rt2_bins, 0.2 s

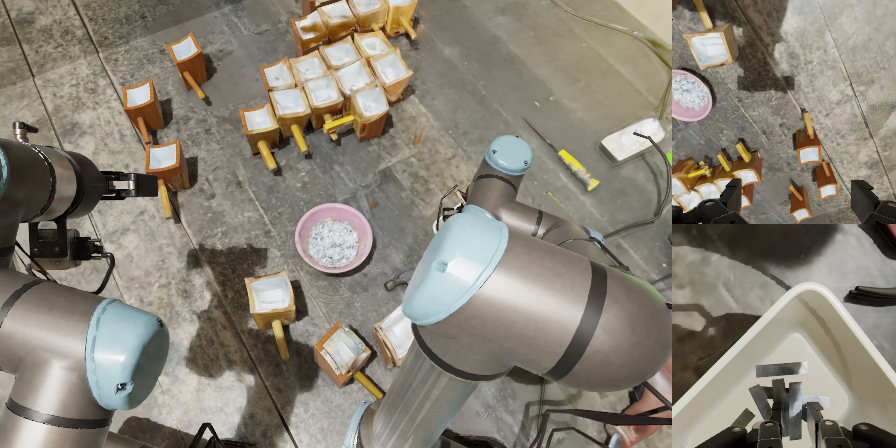R 510 -314 23, 0 0 -100, 13 99 0, 24. L 379 284 443, 50 0 -87, -1 100 0, 88. Camera 29 4 1024, 45 -3 -89, -2 -100 2

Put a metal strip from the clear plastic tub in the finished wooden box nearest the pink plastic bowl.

0 128 128 128 128 128 128 186 128 128 128 128 128 128 0
